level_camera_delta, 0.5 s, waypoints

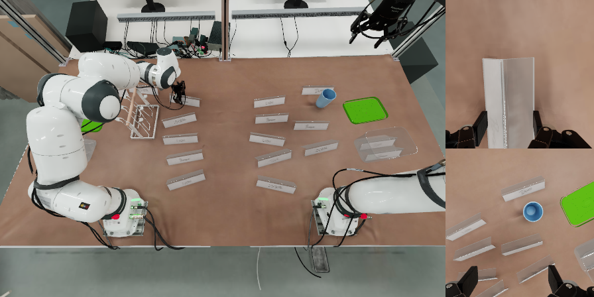R 536 490 610, 0 100 -3, 95 -1 -30, 88. L -270 927 688, 0 100 -1, 23 1 97, 61. Camera 936, -1 94 35, 100 1 0

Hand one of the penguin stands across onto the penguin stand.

R410534501496529503501 L500430502500500500459
